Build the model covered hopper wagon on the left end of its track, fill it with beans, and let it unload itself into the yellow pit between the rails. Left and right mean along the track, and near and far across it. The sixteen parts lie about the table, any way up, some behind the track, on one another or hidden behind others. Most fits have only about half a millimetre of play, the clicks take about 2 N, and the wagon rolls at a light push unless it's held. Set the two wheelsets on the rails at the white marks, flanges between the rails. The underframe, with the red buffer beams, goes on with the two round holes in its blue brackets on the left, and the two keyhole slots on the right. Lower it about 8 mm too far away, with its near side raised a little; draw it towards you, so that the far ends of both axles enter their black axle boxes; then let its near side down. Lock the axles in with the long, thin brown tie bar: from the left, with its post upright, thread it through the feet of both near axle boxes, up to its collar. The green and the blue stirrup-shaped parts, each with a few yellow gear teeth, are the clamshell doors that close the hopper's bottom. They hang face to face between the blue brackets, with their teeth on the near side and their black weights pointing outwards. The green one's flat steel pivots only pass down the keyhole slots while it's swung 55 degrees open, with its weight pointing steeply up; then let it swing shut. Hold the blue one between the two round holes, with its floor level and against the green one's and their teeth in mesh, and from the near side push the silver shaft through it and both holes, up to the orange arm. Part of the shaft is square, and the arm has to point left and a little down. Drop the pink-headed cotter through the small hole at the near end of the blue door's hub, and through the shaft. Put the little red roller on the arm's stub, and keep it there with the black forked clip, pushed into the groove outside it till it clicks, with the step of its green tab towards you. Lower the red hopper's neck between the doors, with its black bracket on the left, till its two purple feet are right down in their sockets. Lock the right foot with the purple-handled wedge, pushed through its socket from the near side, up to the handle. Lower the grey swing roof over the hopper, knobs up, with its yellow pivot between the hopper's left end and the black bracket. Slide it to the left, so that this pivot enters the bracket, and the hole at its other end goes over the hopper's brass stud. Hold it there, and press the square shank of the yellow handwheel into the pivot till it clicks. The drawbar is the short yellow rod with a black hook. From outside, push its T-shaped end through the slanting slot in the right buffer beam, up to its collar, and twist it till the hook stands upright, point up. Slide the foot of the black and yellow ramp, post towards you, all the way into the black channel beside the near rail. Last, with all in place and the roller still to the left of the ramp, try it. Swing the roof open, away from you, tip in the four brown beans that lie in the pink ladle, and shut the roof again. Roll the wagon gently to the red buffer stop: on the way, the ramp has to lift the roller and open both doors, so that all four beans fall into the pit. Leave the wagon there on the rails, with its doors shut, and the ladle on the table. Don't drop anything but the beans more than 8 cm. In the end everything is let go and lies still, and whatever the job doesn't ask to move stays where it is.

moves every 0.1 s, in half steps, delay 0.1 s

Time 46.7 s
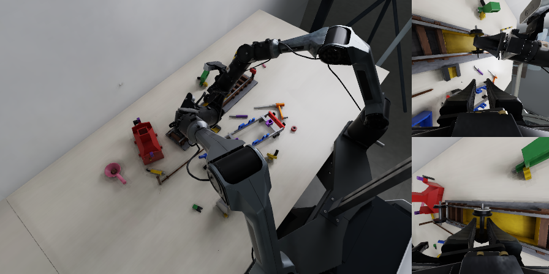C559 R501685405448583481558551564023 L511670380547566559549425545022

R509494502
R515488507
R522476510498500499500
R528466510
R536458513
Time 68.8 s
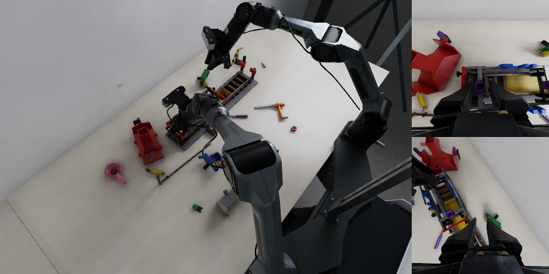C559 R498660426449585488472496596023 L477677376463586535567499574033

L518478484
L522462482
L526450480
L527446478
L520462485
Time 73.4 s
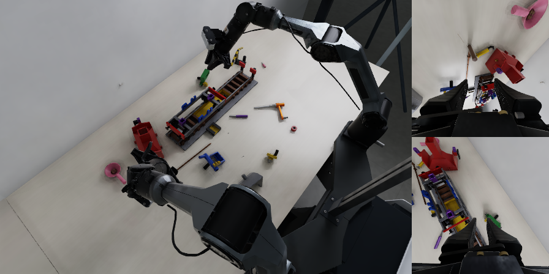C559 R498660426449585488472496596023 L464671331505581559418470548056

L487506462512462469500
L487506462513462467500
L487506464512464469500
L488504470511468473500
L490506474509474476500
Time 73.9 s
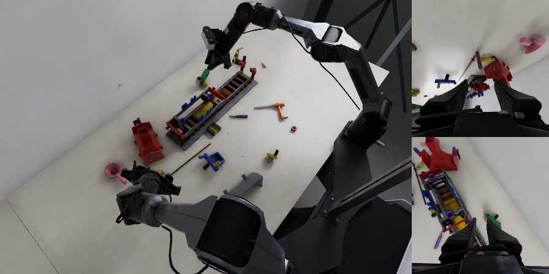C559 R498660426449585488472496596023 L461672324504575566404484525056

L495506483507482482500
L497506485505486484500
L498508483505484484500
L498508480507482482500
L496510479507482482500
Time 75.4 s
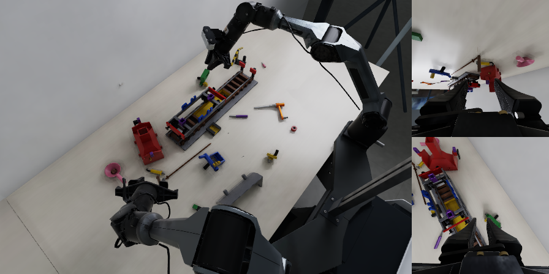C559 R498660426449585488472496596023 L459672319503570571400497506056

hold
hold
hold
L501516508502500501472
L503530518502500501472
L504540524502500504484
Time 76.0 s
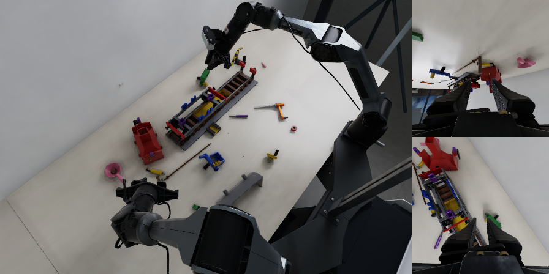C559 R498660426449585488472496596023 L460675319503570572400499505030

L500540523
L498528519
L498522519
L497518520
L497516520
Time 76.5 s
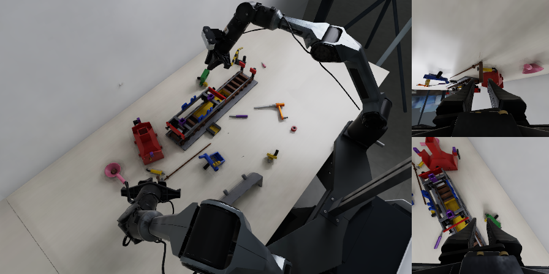C559 R498660426449585488472496596023 L460680322503569572400498505029

L499512514
L497508513
L496508515
L495512516
L495512519
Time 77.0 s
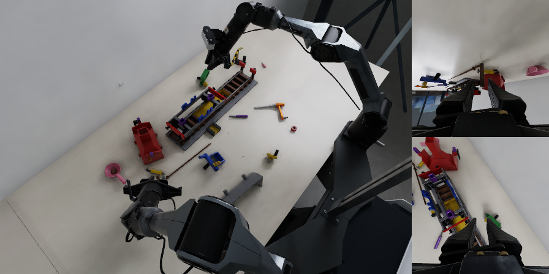C559 R498660426449585488472496596023 L461683325503569572400499505029

L494508513
L491500511
L491498508
L491496505
L491496505
L492496507
L492498507
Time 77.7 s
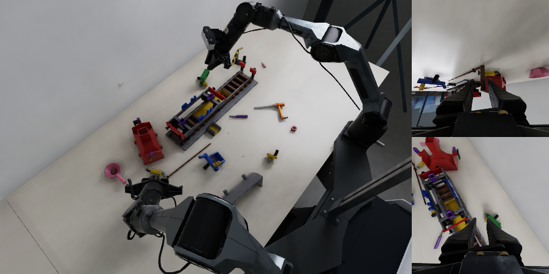C559 R498660426449585488472496596023 L461685326502570572400498505029

L495498503
L496498502
hold
hold
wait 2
L500500500501500498472
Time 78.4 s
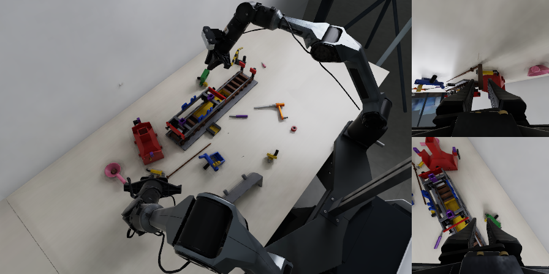C559 R498660426449585488472496596023 L460684327502570572400497505029

L500500500501500498472
L501500498501500498486
L501500498501500498492
L501500498500500500492
L503500500500502500492
L503490500
L506480499501502498492
L506460499
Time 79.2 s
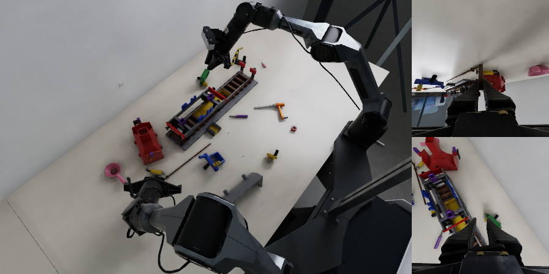C559 R498660426449585488472496596023 L460684327502569572400497505009

L506440499
L503424500
L503420500
L503442500
L504466498
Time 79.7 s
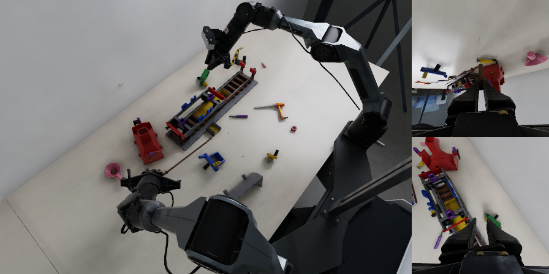C559 R498660426449585488472496596023 L460674327503569572400498506009

L504484498
L503488500
L501488498
L501488498
L501490498
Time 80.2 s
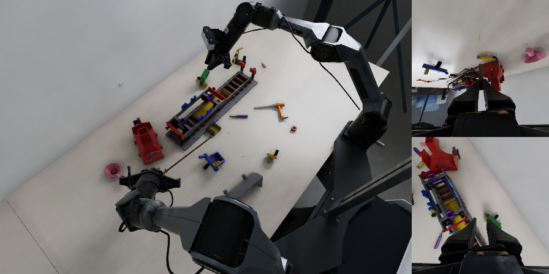C559 R498660426449585488472496596023 L461672327503569572400498506009

L500494500
hold
hold
hold
R500496472493502502500 L495470496
R501492444488504503500 L489442491500498500492
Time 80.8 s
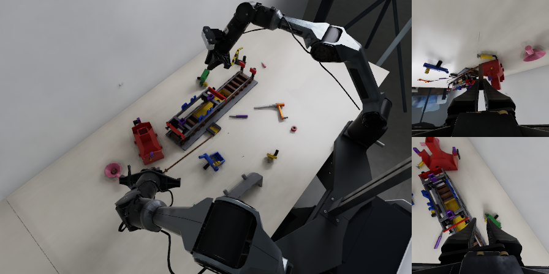C559 R499661426449585488472497596023 L461670327503569572400498507009

R498486422486506504500 L483420489
R490478433489504507500 L486440489
R488478429488504508500 L480444484498496496492
R493484425487506507500 L473442479498494496492
R497490418485508506500 L464430474498492496492
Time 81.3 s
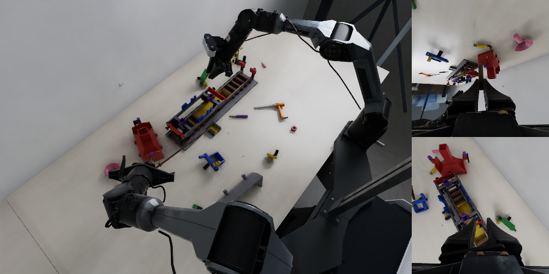C559 R499661414449584483474504597023 L457657325503569572400498506009

R496490438489506507500 L472446480498494499492
R495490429489506507500 L462478474497494498492
R496494422487508507500 L447506468498492496492
R498496416484508507500 L435520463498490496492
R496500412484508507500 L440552470498490496492
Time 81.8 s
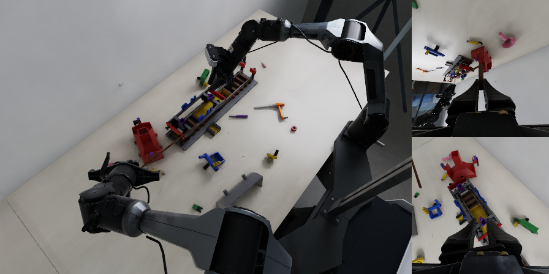C559 R501662399447582477479513597023 L447649320499569572400498501009

R496502412484508507500 L451574478498492496492
R496502415485508506500 L456588485
R496498438488506506500 L465568490
R497502436488506506500 L472566493
R497506426487508507500 L477568497503494500492
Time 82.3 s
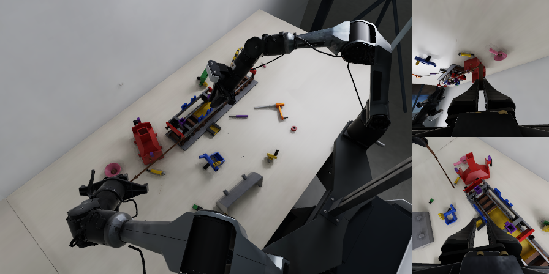C559 R501665385445579472482521596023 L441660316499571571400500499009

R498510422487508507500 L478576498501494498492
R497514413485508506500 L488570503501494498492
R499518412485506506500 L495558509
R499518418487506507500 L500546513
R500520420487506507500 L507536521
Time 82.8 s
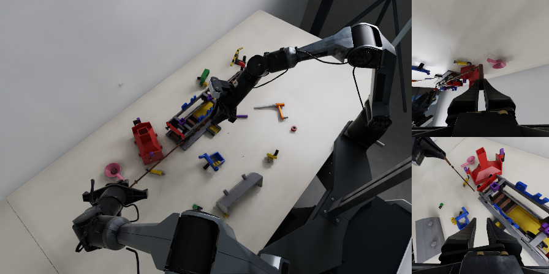C559 R502671368442575467487532594023 L439671317497570571400499497009

R499518428488506506500 L513530526
R499516438491506505500 L516524528
R498514448492504504500 L514520524
R500516459495504503500 L507518513
R501518467496502502500 L502514507
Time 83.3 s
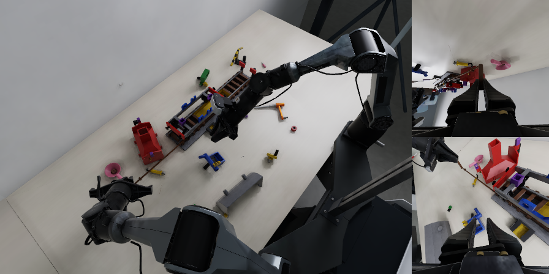C559 R502674356439570464490538592023 L441673321497570571400500497009

R501520473496502502500 L500512503
R503518477 L500512503
R502516478 L500512503
R503516480497500500500 L500512503
R503516480 L500512503
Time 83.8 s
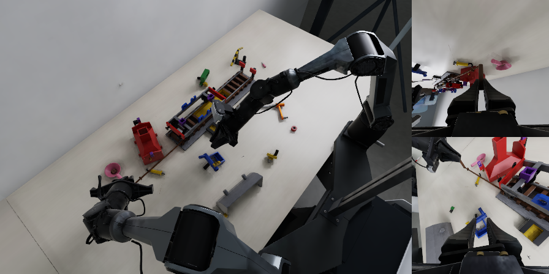C559 R502676352438569463491541591023 L441674321497570571400500496009

R503516480 L502510501
R502514484 L502508501
R503510490 L502504501
R503508493
R502506494
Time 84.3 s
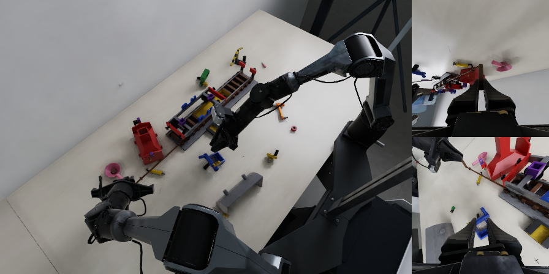C559 R502678350437568462491541591023 L441675321497570571400500495009

R504506495
R505506494
R504506495
R501504496
hold
hold
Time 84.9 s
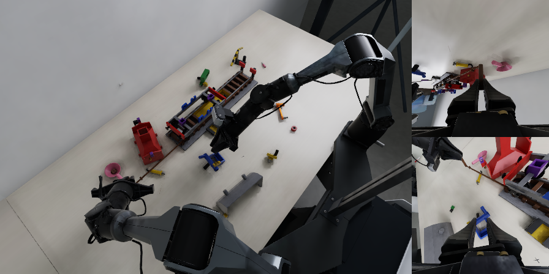C559 R502679350438569463491541591023 L441675321497570571400500495009

hold
hold
L506502502
L510504503500500497492
L509504505
L505500504
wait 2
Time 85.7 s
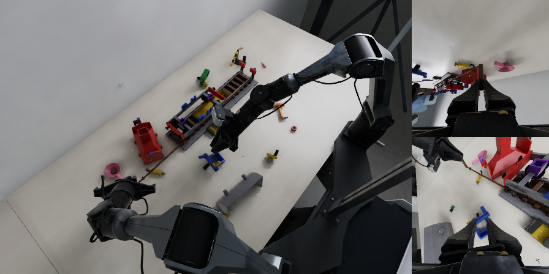C559 R502679350438569463491541591023 L442676322498570571400501496009

hold
L502498501
L503498502
L503498502
L502496501
L500494500
L500494500
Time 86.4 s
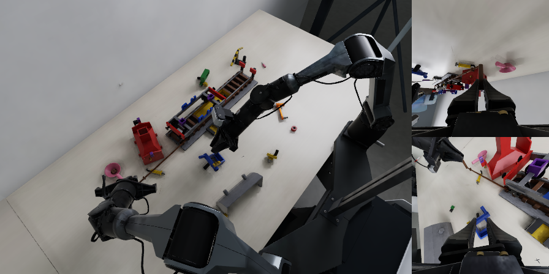C559 R502679350438569463491541591023 L443676322498570571400501496009

L500494500
L500496500
L499496502
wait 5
L502498504
L507498508
L511498512
L513500513
L508502509
L505502504
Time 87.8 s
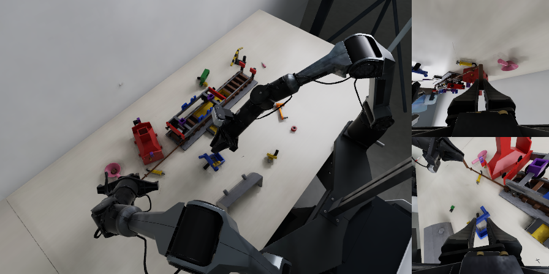C559 R502679350438569463491541591023 L445675324498570571400501496009

hold
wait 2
R503492510508494499500
R505484519515486497500
R506478528525476497500
R507472533530470498500
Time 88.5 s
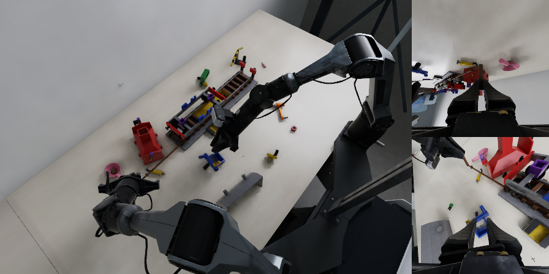C559 R502679351440572464487536592023 L445675324498570571400501496009

R507470536531468497500
R508470537532466498500
R511470537534466496500
R511472537534468496500
R512474540534468496500
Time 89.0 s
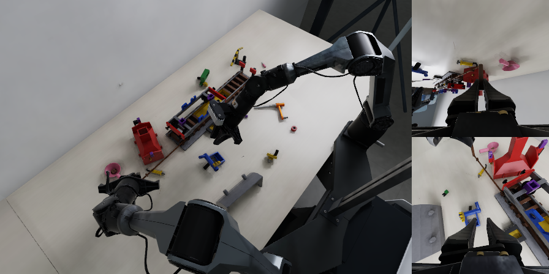C559 R504675357451581468462513592023 L445675324498570571400501496009

R512474540534468496500
R510476542534468496500
R510478542535466497500
R512480543535466497500
R512484543537466496500
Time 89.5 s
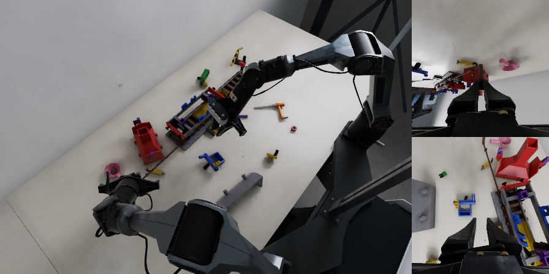C559 R505672362459588476441495581023 L445675324498570571400501496009

R512486543535466495500
R512486540535466495500
R512490540535466495500
R512494540536468493500
R512496540538468494500
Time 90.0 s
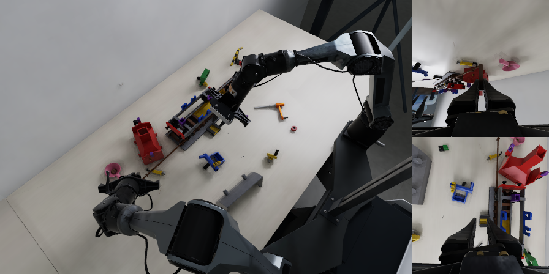C559 R507669369465593488424479561023 L445675324498570571400501496009

R512494540538466494500
R512494540538466494500
R510492539535466495500
R508492537535466495500
R506492538537466496500
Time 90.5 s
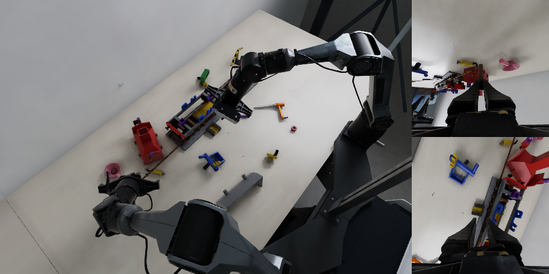C559 R508669375468595501412470538023 L445675324498570571400501496009

R506492538537466496500
R508492537537466496500
R508492537537466496500
R510494539538466497500
R507492536537466499500
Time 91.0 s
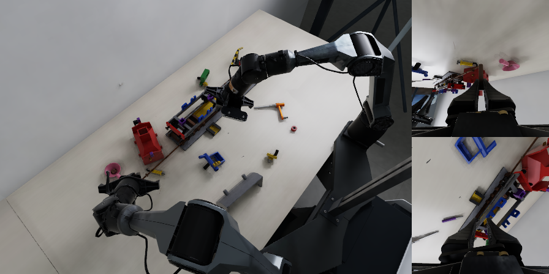C559 R510670383470594517405469505023 L445675324498570571400501496009

R506488538536466500500
R504488537536466500500
R504490537536466500500
R504490539536466500500
R505492542537466499500
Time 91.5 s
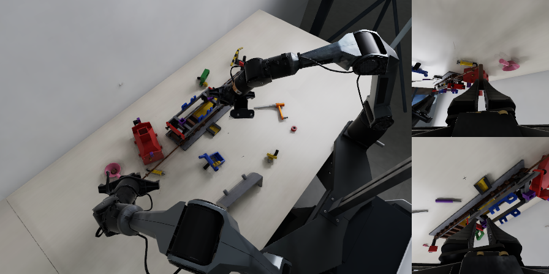C559 R511670389466590529407472478023 L445675324498570571400501496009

R505492542537466499500
R504492539538466500500
R504492539536466500500
R504494539536466500500
R503494538533468501500
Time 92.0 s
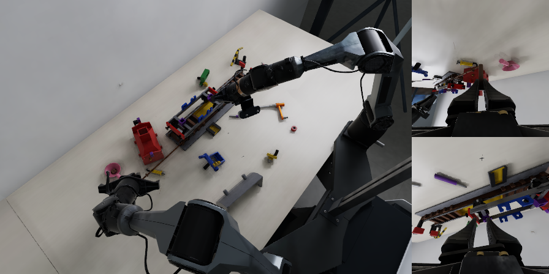C559 R513672395459582540415482450023 L445675324498570571400501496009

R504494537530472501500
R503494531524478502500
R503494528522482502500
R503496525519484502500
R504496524517486501500
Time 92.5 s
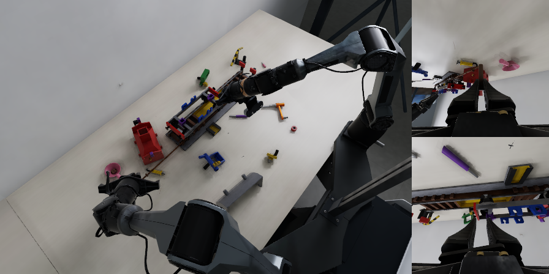C559 R513673401452575546428495431023 L445675324498570571400501496009

R506498525517486501500
R504496521513490503500
R503492515507496503500
R504490511
R504490508
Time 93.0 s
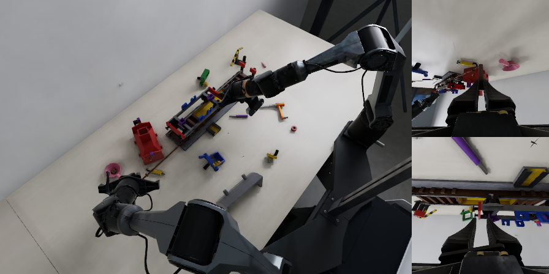C559 R513674403448571547433500426023 L445675324498570571400501496009

R504490508
R504490508
R504492508
R503496505
hold
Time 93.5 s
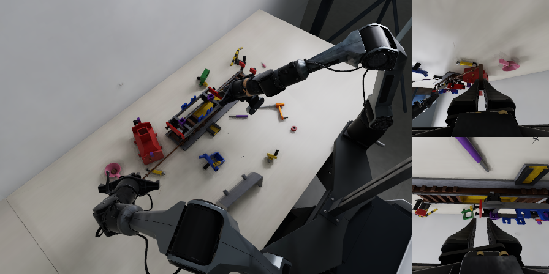C559 R514673404448571548432500427023 L445675324498570571400501496009

hold
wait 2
R496504502
R492508507
R491510508
R490514510
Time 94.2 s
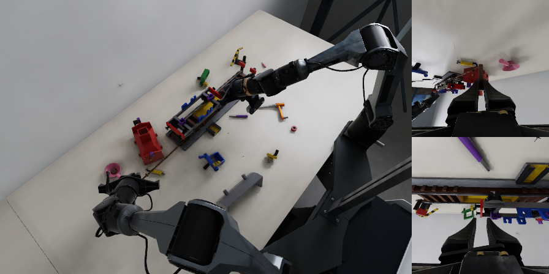C559 R514673405448570548432500427023 L445675324498570571400501496009

R485516509
R485516509
R484514507
R484514507
R484514507
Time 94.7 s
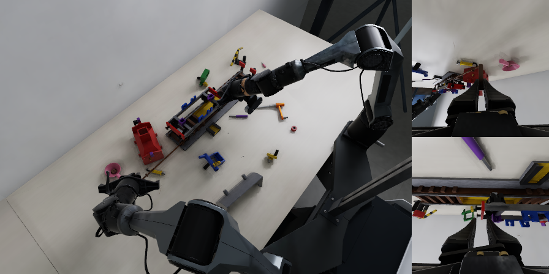C559 R512676406448571548432500427023 L445675324498570571400501496009

R484516510
R484516510
R485514509
R485514509
R483514509
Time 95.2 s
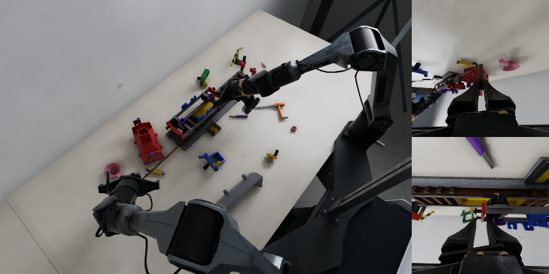C559 R511678408448571548432500427023 L445675324498570571400501496009

R484514507
R485516509
R485516509
R484516510
R487512507
